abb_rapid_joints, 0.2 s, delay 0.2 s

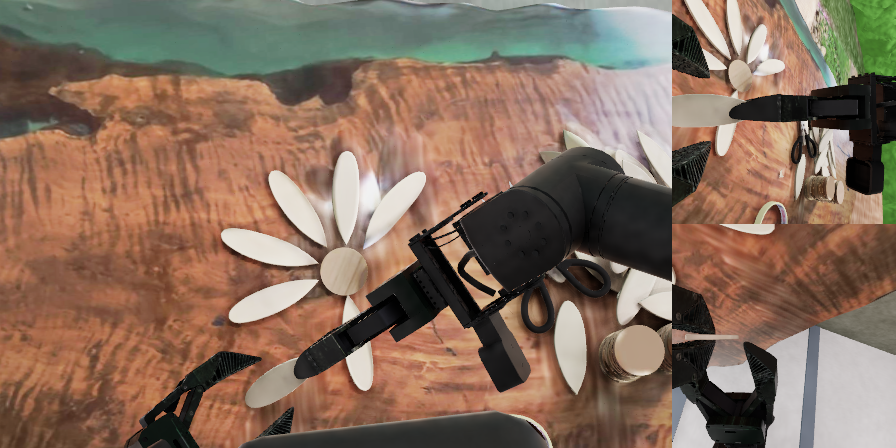R joints -48 -34 91 -84 84 -44 -25, 187 47 96, -41 79 -46, -30 36 89, 4. L joints -2 65 -80 -107 14 -19 18, 170 78 85, 48 -75 -47, -86 -50 -9, 60. Camera 160 14 1187, 16 -1 -99, -7 -100 0
T_ROB_R: MoveAbsJ [-47.7,-34.4,90.8,-83.8,84.3,-44.4,-24.9], vmax, fine, tool0;
T_ROB_R: g_MoveTo 4.3;
T_ROB_L: MoveAbsJ [-2.2,65.3,-79.8,-107.2,14.0,-18.9,17.5], vmax, fine, tool0;
T_ROB_L: g_MoveTo 59.9;

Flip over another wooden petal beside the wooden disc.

T_ROB_R: MoveAbsJ [-47.8,-34.4,90.8,-83.7,84.3,-44.3,-24.8], vmax, fine, tool0;
T_ROB_R: g_MoveTo 0.0;
T_ROB_L: MoveAbsJ [-2.1,65.1,-79.9,-107.1,13.9,-18.9,17.6], vmax, fine, tool0;
T_ROB_L: g_MoveTo 21.7;
